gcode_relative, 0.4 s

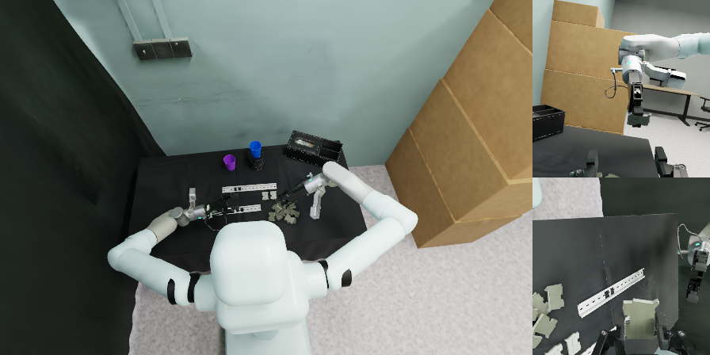R 368 -117 221, -13 84 -53, 7 54 84, 31. L 390 85 224, 10 -98 19, -98 -6 20, 59. Camera -177 -25 1336, 52 -3 -85, -10 -100 -2

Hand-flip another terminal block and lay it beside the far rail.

T1 G91 G1 X8.4 Y33.4 Z29.2 A10.8 B4.8 C-3.6 S20.3
T2 G91 G1 X-8.8 Y-25.2 Z12.0 A-9.8 B1.8 C0.9 S59.1
